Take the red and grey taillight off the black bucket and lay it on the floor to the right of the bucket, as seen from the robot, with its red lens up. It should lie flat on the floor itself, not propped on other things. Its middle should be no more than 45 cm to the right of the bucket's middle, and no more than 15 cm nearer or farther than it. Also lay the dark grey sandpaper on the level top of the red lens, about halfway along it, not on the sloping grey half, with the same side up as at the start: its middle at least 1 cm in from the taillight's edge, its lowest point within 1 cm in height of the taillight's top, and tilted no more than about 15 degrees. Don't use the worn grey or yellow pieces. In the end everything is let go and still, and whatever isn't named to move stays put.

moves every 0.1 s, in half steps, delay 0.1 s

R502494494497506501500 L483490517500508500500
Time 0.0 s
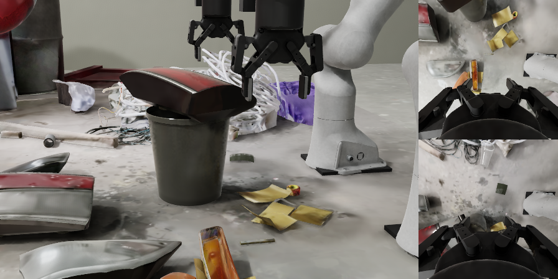C515 R506534571499600501598500517085e623451590 L528537447500600502598500519085e645452467

R505488487497514501500 L466480534500514500500
R508482479495522502500 L443466556503524499500
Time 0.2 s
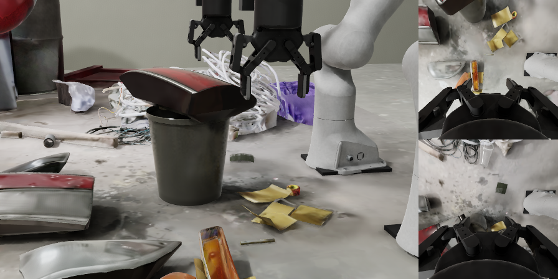C515 R506534571499600500599501514085e624452590 L526536449499600501599500515085e643451466

R509482476493528502500 L436464562503530497500
R509482471490536503500 L428458567505538498500
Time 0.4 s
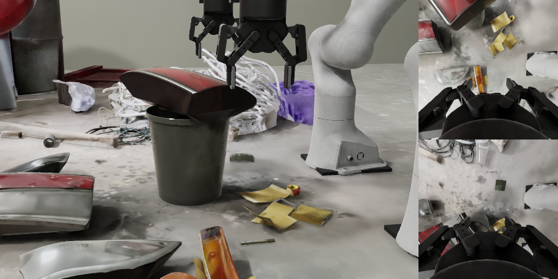C515 R507532568498600498600502505085e625452590 L520532455500600502600500505085e639449464

R511482470490542503500 L427458571503544497500
R512484468490542503500 L427464571503546497500
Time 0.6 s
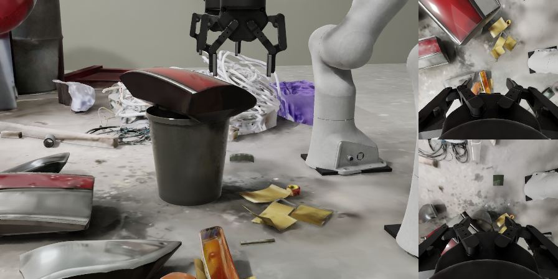C515 R507530565496600495599503490085e627454589 L513528463501600503599500490085e631447463

R511488470490542503500 L427470569503546497500
R509490471488542504500 L428480567505546498500
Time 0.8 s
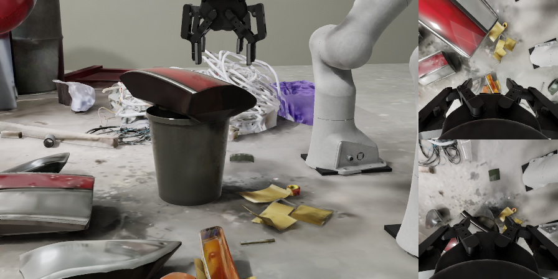C515 R509528562494600492597503474085e630455588 L505525470502600504596499473085e623445462

R509490469490542505500 L428484567506546496500
R512492468490544505500 L426492573504546495500
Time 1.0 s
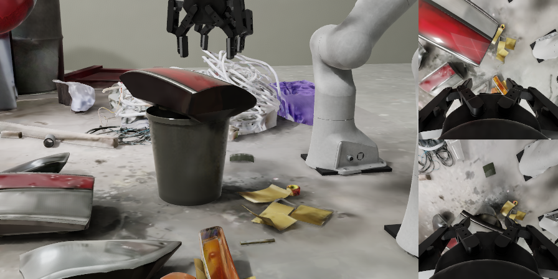C515 R509527559492599489591503459085e633457587 L498523477503600505590499456085e614444462

R511494466490544505500 L421496575503546497500
R509496465490540505500 L418498578503542499500
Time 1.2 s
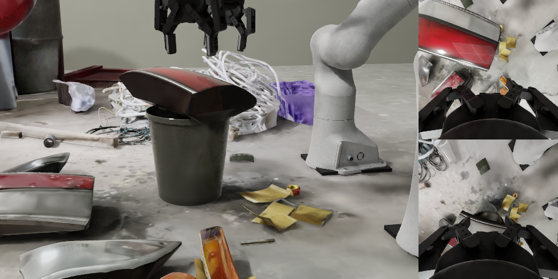C515 R511526555488598487583503445085e636459585 L490522485506600506581499441085e605444463

R511498466490538503500 L418498576505540498500
R510498467493528502500 L427498569503532497500
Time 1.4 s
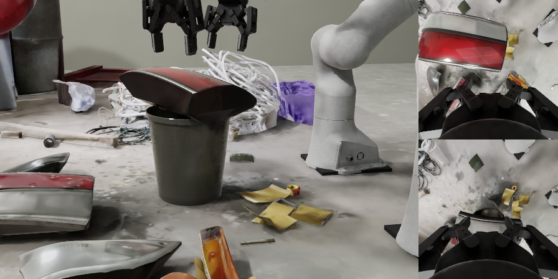C515 R511526552485598485574501433085e639461584 L482523493506600506570500429085e595445465

R509500471495520502500 L435498561503522497500
R506500479497512501500 L451496546500512500500
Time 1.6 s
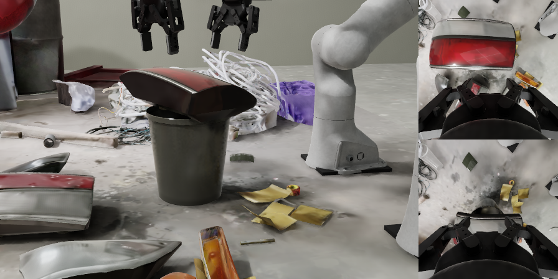C515 R513525549483597484567500426085e641463582 L475523500508599507563500422085e586447467

R506500483 L461494537
R504500489 L471498526
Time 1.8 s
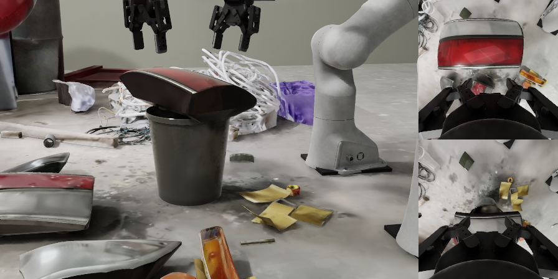C515 R513525547482597484565500424085e642464582 L470523505508599507560500420085e580449468

R504500489 L477500521
R503500493 L486500510
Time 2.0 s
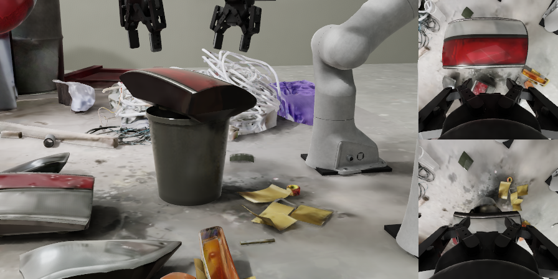C515 R513525546482597484565500424085e642464582 L467523508508599506560500420085e577450469

R501500496 L497498503
hold
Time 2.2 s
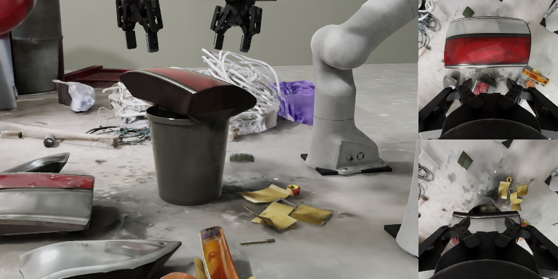C515 R514526545482597485565500424085e642464582 L466523509508599506560500420085e575451470

hold
hold
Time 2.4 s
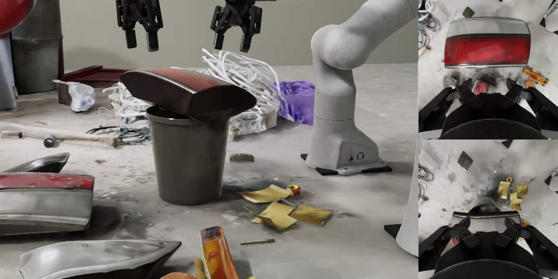C515 R514525545482597484565500424085e642464582 L466522509508599506560500420085e575451470

hold
R495524496 L501524503
R490548492 L503550503
R486576491 L502576507
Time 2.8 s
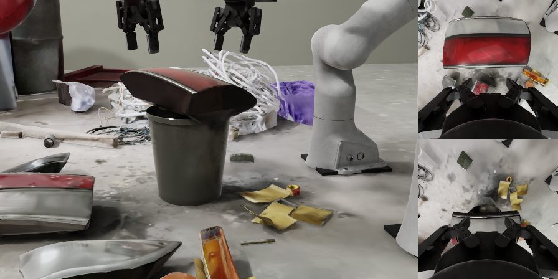C515 R513528545482597484565500424085e642463582 L467525509509599506560500420085e575451470

R487580489 L502582507
R490570492 L502570507
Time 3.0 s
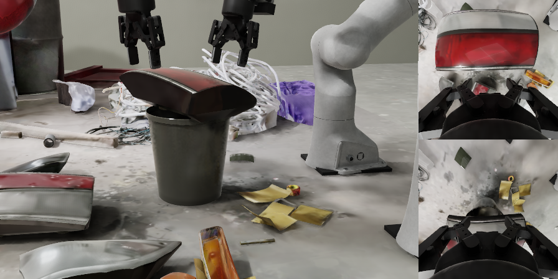C515 R512536544482597485565500424085e639461582 L467533509509599506560500420085e575451470

R494560493 L502558505
R496542494 L501540503
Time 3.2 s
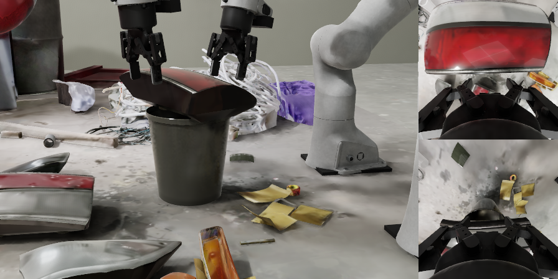C515 R511543543482597485565500424085e637459581 L468540510509599506560500420085e574452470

R498534495 L501530503
R497522497 L499522504
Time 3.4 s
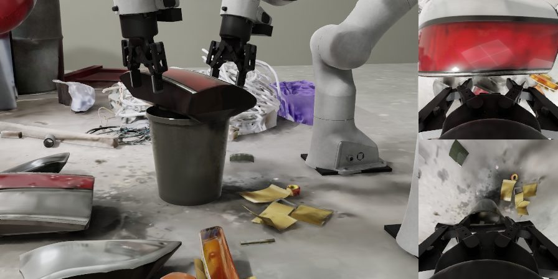C515 R511547543482597484565500424085e635458581 L468544510509599506560500420085e574452471

R499520497 L499518504
R499512497 L497512501
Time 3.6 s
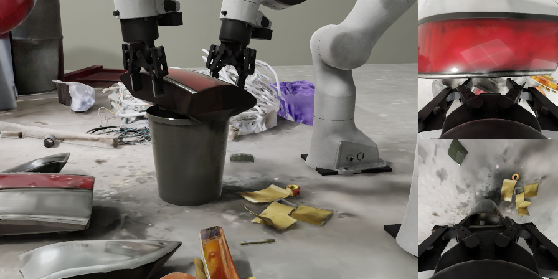C515 R511549543482597484565500424085e633457581 L468546510509599506560500420085e573452471

R500506496e501500492 L497504501
Re503502493
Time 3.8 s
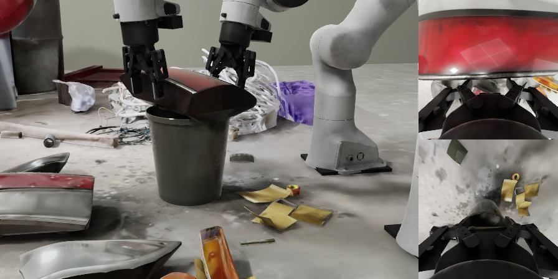C515 R511550543482597484565500424085e633457581 L468547510509599506560500420085e573452471

hold
hold
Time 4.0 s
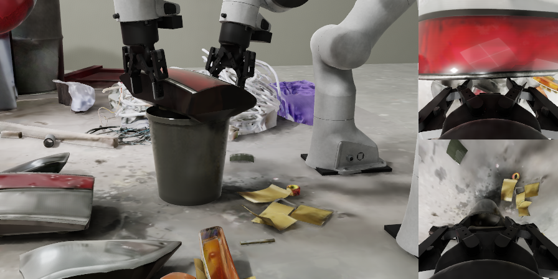C515 R510550542481597484565500424085e633457580 L468547510508599506560500420085e573452471

hold
R497500497 L503500503
R490500492 L511500511
R485500488 L520502516
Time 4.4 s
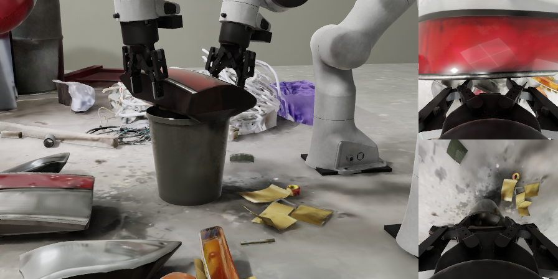C515 R510550542482597484565500424085e632456580 L468547511508599506560500420085e573452471

R481500487 L524500515
R477498483 L527502519
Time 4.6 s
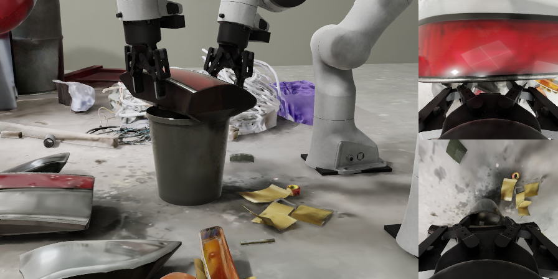C515 R510550542483597485565499424085e631456580 L469547511507600506560500420085e574452471

R474496479 L532504523
R465494474498500506500e467484486 L530506522
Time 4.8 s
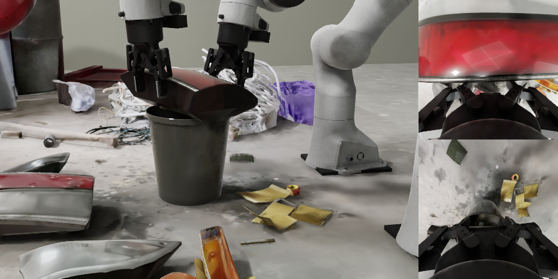C515 R510551542484598485565499424085e631455579 L470547512506600505560500420085e575451471

R458490469497500507500 L526506521502500494500
R452480467497500509500e468484484 L528502523502500494500
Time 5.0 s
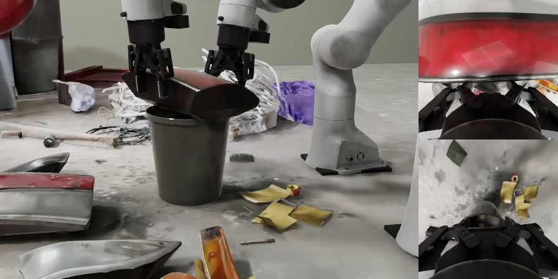C515 R511552543485598486565499424085e629455579 L471547512506600505560500420085e576451471

R449476460495500509500 L526494521502500494500
R463462473495502509500e488494487 L543486539503502491500e514494503
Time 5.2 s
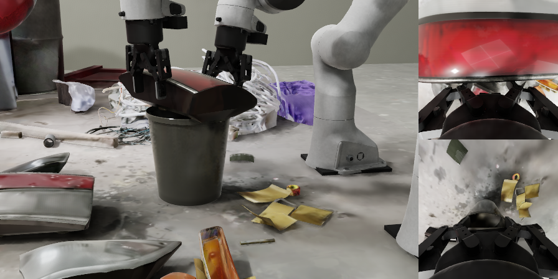C515 R509552541485598486565499424085e628454578 L469547510505600504561500421085e576451471

R462452471495502509500e491496484 L542474541505502491500
R469438475495502509500 L543464539506502489500
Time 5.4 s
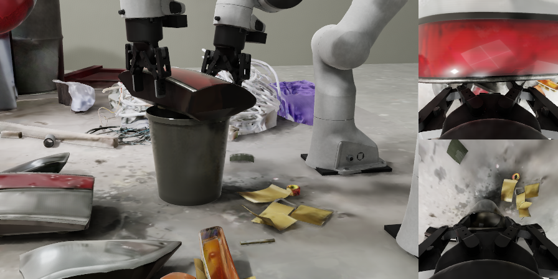C515 R508551541485598487565499424085e627454578 L469545510504600504561500420085e576451471

R476430478495502509500 L540462536505502487500
R475446480494502511500 L539478538504502489500
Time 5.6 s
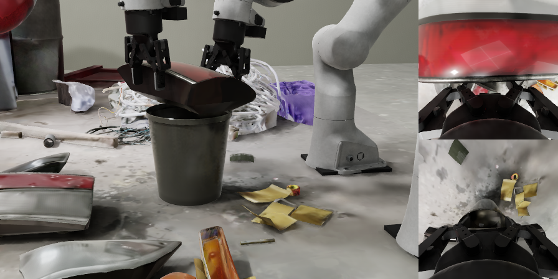C515 R508547541486598487565499424085e629455577 L469541510504600504561500420085e577451470

R475466480495502509500 L534494534506502489500
R478484483495500509500 L533506532505500491500
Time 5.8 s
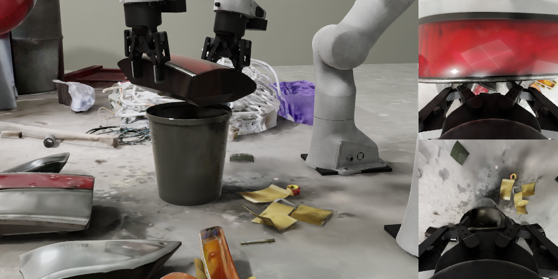C515 R509544541485598486565499424085e631456577 L469539510505600504560500420085e577451470

R478482483495500509500 L530502528505500491500
R478480483495500509500 L528498528505502493500
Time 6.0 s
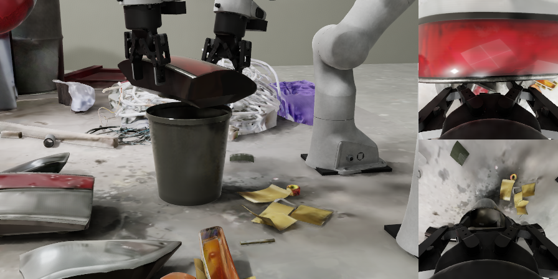C515 R509544541485598486565499424085e631456577 L469540510506600504560500420085e577451470

R479480482497502509500 L530498528503502493500
R479482482497502507500e486492497 L530498528503502493500
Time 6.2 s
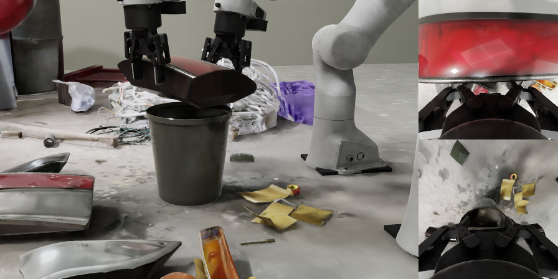C515 R509544541485598486565499424085e631456577 L469540510506600504560500420085e577451470

R479482482495500507500e486492497 L530498528503502493500
R478482483495500507500 L531500526503500493500
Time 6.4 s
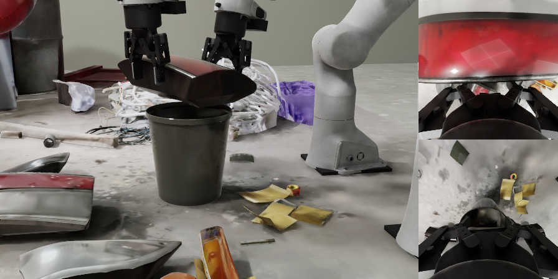C515 R509544541485598486565499424085e631456577 L469540510505600504560500420085e577451470

R478482483495500507500 L531500526505500493500
R479482482497500507500 L528500528505502493500
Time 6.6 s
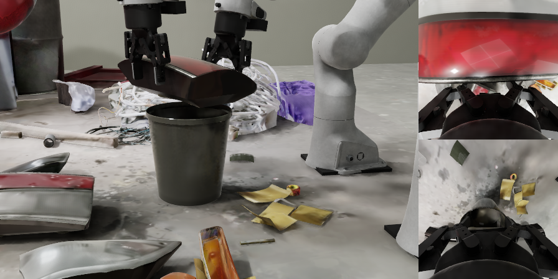C515 R509544541485598486565499424085e631456577 L469540510506600504560500420085e577451470

R477482481497500507500 L528498528505502493500
R477482483497500507500e484492496 L528498528503502493500
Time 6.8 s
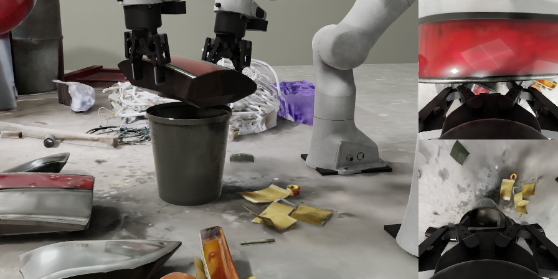C515 R509544541485598486565499424085e631456577 L469540510506600504560500420085e577451470

R477482483495500509500 L528498528503500493500
R478482483495500507500 L530498528503500493500
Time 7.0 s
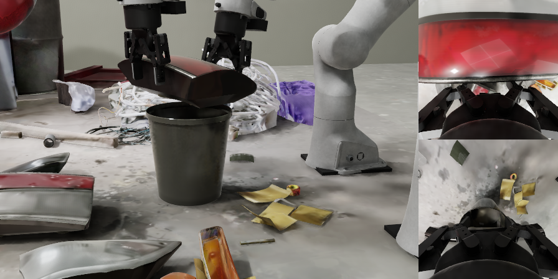C515 R509544541485598486565499424085e631456577 L469540510506600504560500420085e577451470

R478482483495500507500 L530500528503502493500
R479482482497502507500 L530500528505502493500
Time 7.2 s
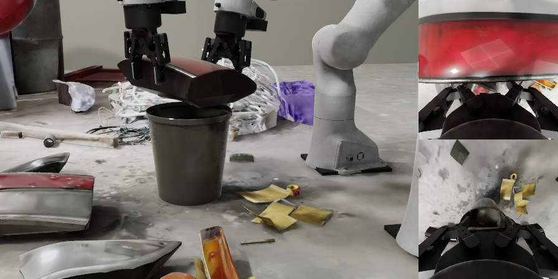C515 R509544541485598486565499424085e631456577 L469540510506600504560500420085e577451470

R479480482497502507500 L528500528505502493500
R478480483497500507500 L528500528505502493500
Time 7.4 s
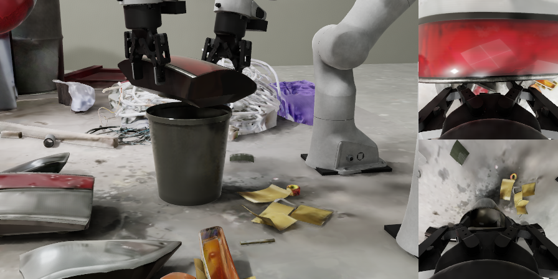C515 R509544541485598486565499424085e631456577 L469540510506600504560500420085e577451470

R478480483495500507500 L530500528503500493500
R478482483495500507500 L530500528503500493500
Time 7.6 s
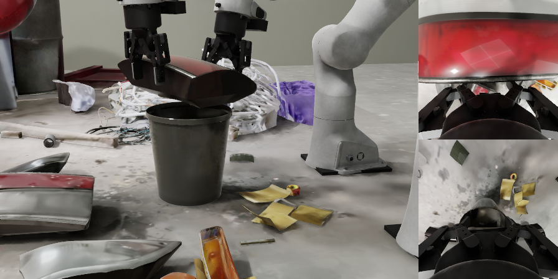C515 R509544541485598486565499424085e631456577 L469540510506600504560500420085e577451470

R478482483495500507500 L530500528503500493500
R478482483497500509500 L528498528505502493500
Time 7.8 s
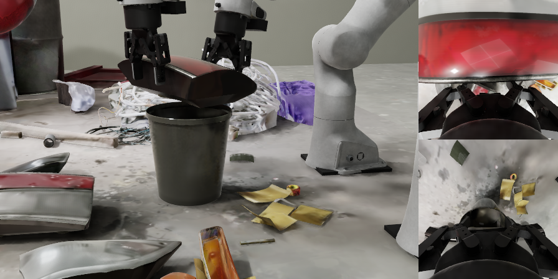C515 R509544541485598486565499424085e631456577 L469540510506600504560500420085e577451470

R479482482497500507500 L528498528505502493500
R463482508495494507500 L522498544505494493500
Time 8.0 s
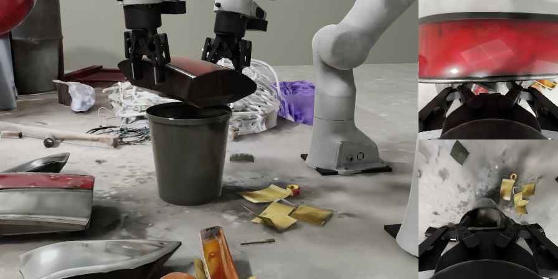C515 R509544541485598486565499424085e631456577 L469540510506600504560500420085e577451470

R449480534495486507500 L516498561503486493500
R449482532495488507500 L513498562503488493500
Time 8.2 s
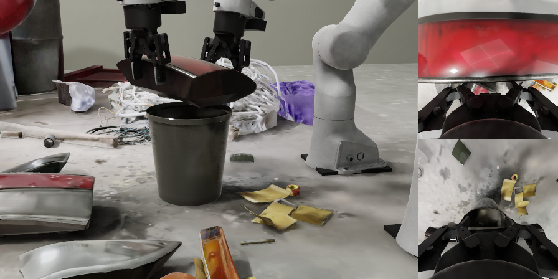C515 R507544544485598485568499426085e630455577 L468540512506600505563500423085e576451471

R450482526495486507500 L514498561503486493500
R450480526495480507500 L518496554505480493500
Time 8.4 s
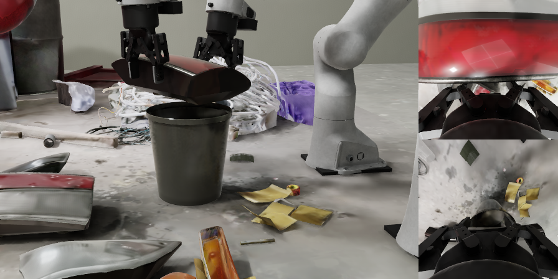C515 R504544550486598484571499430085e627453578 L467540516506600505567500426085e574452472

R443482543493478506500 L513494569504478495500
R443484545496478505500 L511496574504478495500
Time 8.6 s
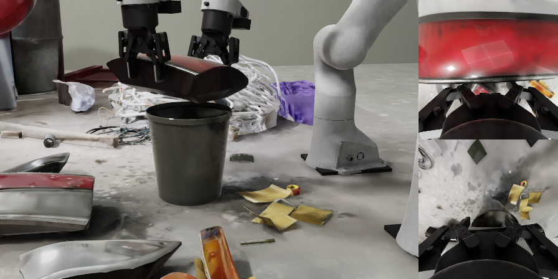C515 R500544555486597482577499436085e624452578 L466539518505600505573500432085e573453473

R444484537496476505500 L512498566504476495500
R448484525497478503500 L514494561504478495500
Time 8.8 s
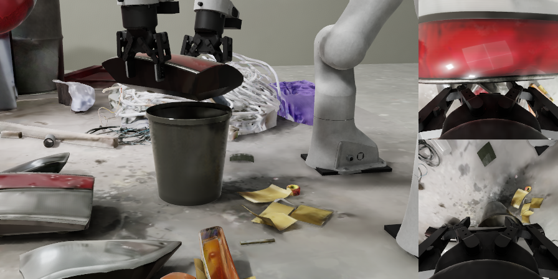C515 R496544562487597481582499443085e619449579 L465540523505600505578499438085e571454474

R448486525495478502500 L514494565506478496500
R446486529497476503500 L513496569506476496500
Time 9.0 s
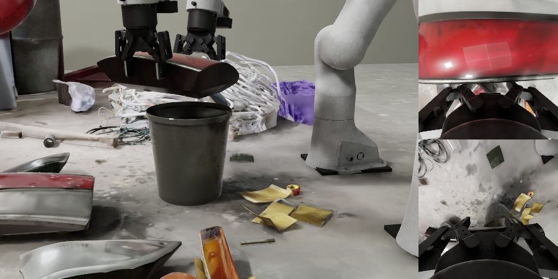C515 R492543568489597480586499450085e613447581 L465540525505600506583499445085e570454475

R451486522495478502500 L512494564505478498500
R450488520495478502500 L509494567503478497500
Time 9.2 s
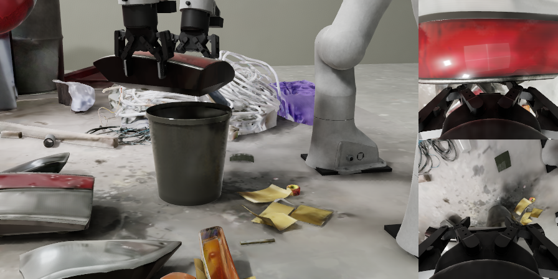C515 R488543573491597479591499458085e608446582 L465539529504600506588499452085e570455476

R447488521495476502500 L508494569503476497500
R451490518496478500500 L508494571505478498500
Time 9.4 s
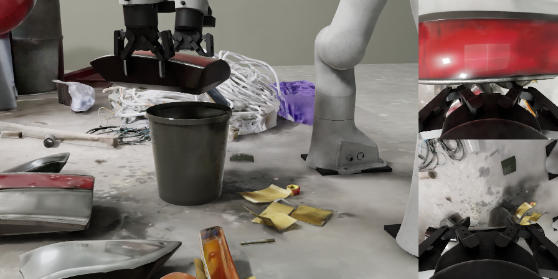C515 R484543578492597478594500465085e602445583 L464539532504600506592499460085e569456477

R452490514496478500500 L504494574504478500500
R450488513495478502500 L504494574504476500500
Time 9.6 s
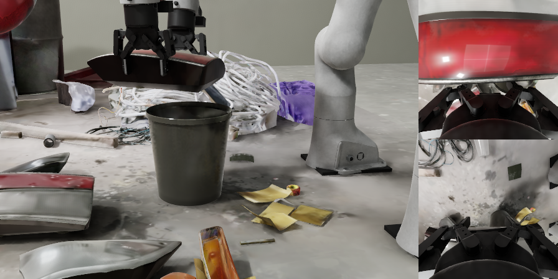C515 R479543584494597477596499473085e596444585 L464539536504600506595498467085e567457479

R451488516496478500500 L502492582506476500500
R453492517494480498500 L498494585507480498500
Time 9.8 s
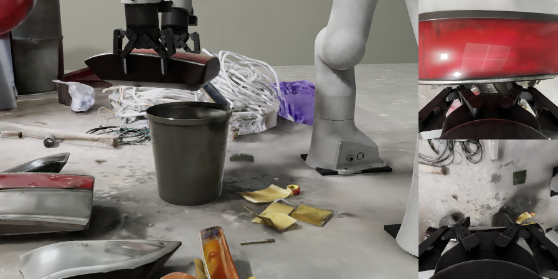C515 R475543589495597477598500481085e590443586 L463539540503600505597499475085e566458480

R452490514496480500500 L494496585507480498500
R453492519494480500500 L492494589506480500500
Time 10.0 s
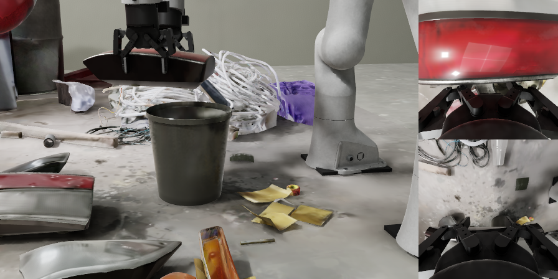C515 R470543594497597477599500488085e584444587 L463539545503600506598498482085e565460483

R458504521494488498500 L484504594506488500500
R463514518494496498500 L476514593506496500500
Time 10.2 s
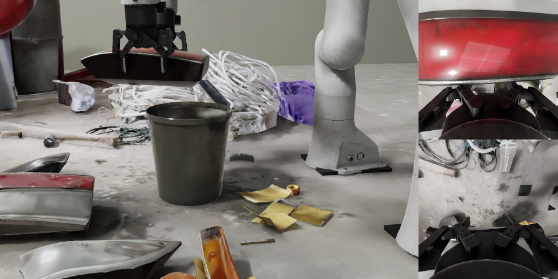C515 R466543600498597476600500494085e578444588 L461540551502600506599498488085e562463485

R470514506 L476516581506500500500
R479530494494500500500 L485530569506498500500
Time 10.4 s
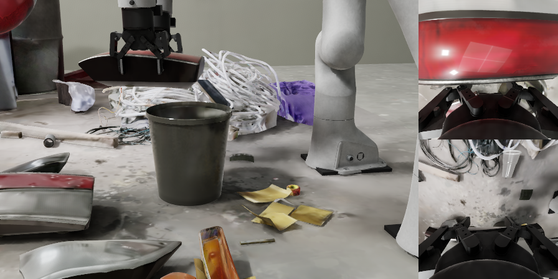C515 R463545606499597477600500495085e573445589 L458543556502600505599498489085e558468489

R484544486494498500500 L492540561508498501500
R484546481494498500500 L492544557508498501500
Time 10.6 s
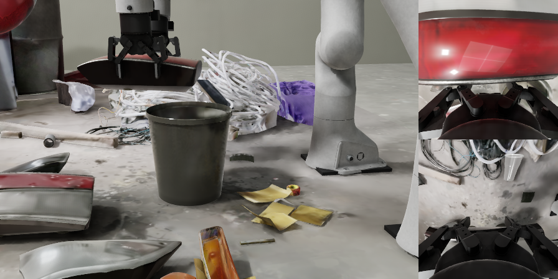C515 R461549609499597477600500495085e569446590 L456546559502600505599498489085e555471491

R488550474 L494552551508498501500
R494552466494500500500 L499550542508500501500
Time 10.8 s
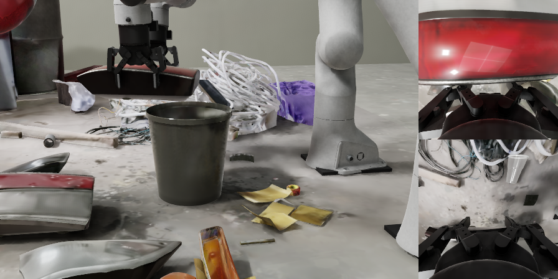C515 R460555611499597477600500495085e565447591 L455552561503600505599498489085e553474492

R496550464 L502546539508500501500
R496556464 L504554542508498501500
